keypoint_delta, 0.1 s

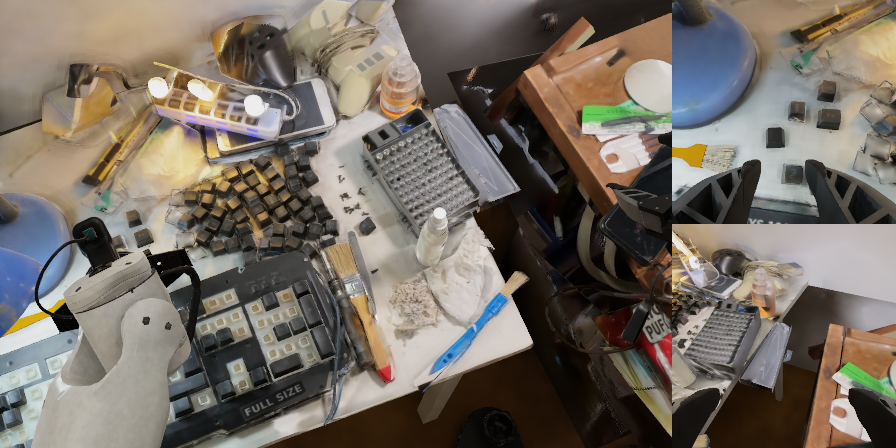R 317 766 399, -55 60 59, 73 0 68, 82. L -244 889 326, -27 83 49, 87 -1 49, 29. Camera 952, 0 91 40, 100 0 0

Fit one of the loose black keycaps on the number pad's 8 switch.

L495506507494502495503502498
